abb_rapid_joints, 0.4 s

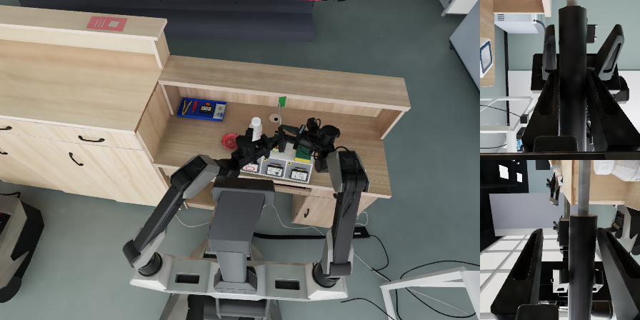R joints 6 120 -61 -62 58 85, 464 -153 311, 45 89 -1, 0 -2 -100, 44. L joints -46 140 -93 -51 -8 -85, 431 -147 303, 58 -82 0, 1 1 100, 20. Camera -152 -27 1104, 51 3 -86, 6 -100 -1
T_ROB_R: MoveAbsJ [5.9,119.9,-60.9,-62.3,58.5,85.0], vmax, fine, tool0;
T_ROB_R: g_MoveTo 43.6;
T_ROB_L: MoveAbsJ [-46.3,140.1,-92.5,-51.0,-8.4,-85.1], vmax, fine, tool0;
T_ROB_L: g_MoveTo 19.8;

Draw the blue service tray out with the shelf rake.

T_ROB_R: MoveAbsJ [5.5,119.9,-60.5,-62.3,58.6,85.0], vmax, fine, tool0;
T_ROB_R: g_MoveTo 43.9;
T_ROB_L: MoveAbsJ [-46.3,139.8,-92.2,-51.7,-8.1,-85.1], vmax, fine, tool0;
T_ROB_L: g_MoveTo 0.0;
